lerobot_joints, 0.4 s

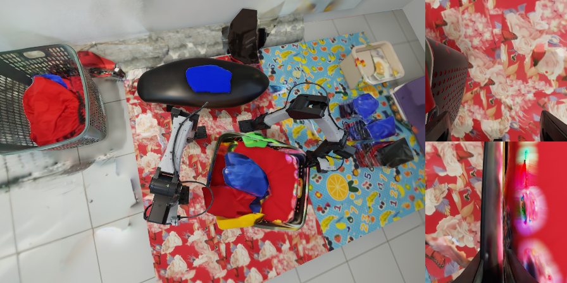R joints -132 97 73 -52 38 60, -312 -408 335, -59 26 -76, 32 94 8, 16. L joints 157 93 102 -82 -13 -12, -323 313 450, -34 -9 -93, 13 98 -15, 69. Camera -214 241 1160, 15 -16 -98, -17 -98 13
{"right_j1.pos": -131.7, "right_j2.pos": 96.8, "right_j3.pos": 73.4, "right_j4.pos": -52.1, "right_j5.pos": 38.1, "right_j6.pos": 60.1, "right_grip.pos": 17, "left_j1.pos": 156.5, "left_j2.pos": 93.0, "left_j3.pos": 102.1, "left_j4.pos": -82.4, "left_j5.pos": -12.8, "left_j6.pos": -12.4, "left_grip.pos": 70}

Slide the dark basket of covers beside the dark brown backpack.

{"right_j1.pos": -129.1, "right_j2.pos": 106.5, "right_j3.pos": 81.6, "right_j4.pos": -56.1, "right_j5.pos": 40.4, "right_j6.pos": 60.5, "right_grip.pos": 0, "left_j1.pos": 156.5, "left_j2.pos": 93.0, "left_j3.pos": 102.1, "left_j4.pos": -82.4, "left_j5.pos": -12.8, "left_j6.pos": -12.4, "left_grip.pos": 70}
